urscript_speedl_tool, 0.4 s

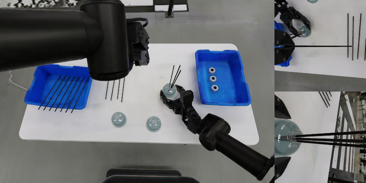R 140 834 370, -33 41 85, 93 0 36, 80. L 12 521 348, 24 92 32, 7 -34 94, 3. Camera 856, -3 92 39, 100 3 0

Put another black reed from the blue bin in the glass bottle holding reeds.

speedl(in_tool([0.000, 0.000, 0.000, 0.00, 0.00, 0.00]), a=5) # right
rq_move(107) # right
speedl(in_tool([-0.150, 0.003, 0.016, 0.36, -0.90, -0.55]), a=5) # left
rq_move(255) # left
